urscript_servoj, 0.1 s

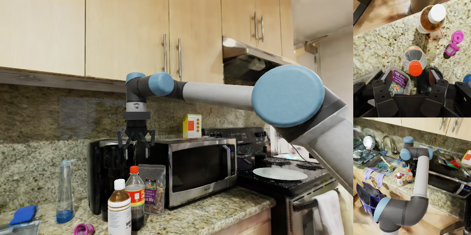R joints -189 -51 38 -77 -90 219, 760 12 190, 0 0 -100, 74 67 0, 62. Camera 308 526 296, 48 -88 5, -88 -48 -2
servoj([-3.3022, -0.8927, 0.6705, -1.3474, -1.5722, 3.8158])
rq_move(69)

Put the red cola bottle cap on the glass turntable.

servoj([-3.2892, -0.8628, 0.6388, -1.3453, -1.5719, 3.8331])
rq_move(68)
